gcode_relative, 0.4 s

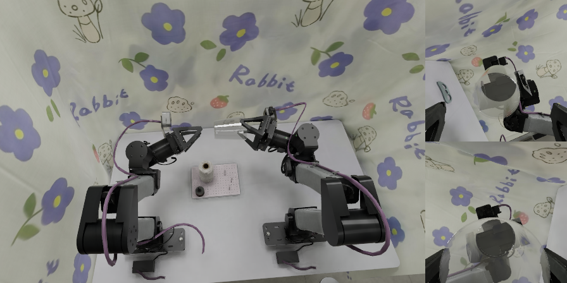R 273 -72 269, 40 92 7, 16 1 -99, 73. L 265 68 272, 40 -91 14, -45 -6 89, 89. Camera -149 37 898, 52 -2 -86, -6 -100 -1

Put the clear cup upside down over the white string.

T1 G91 G1 X-2.9 Y3.3 Z-4.0 A0.2 B0.8 C0.7 S70.7
T2 G91 G1 X4.0 Y0.5 Z-5.9 A-0.4 B1.2 C0.0 S89.4
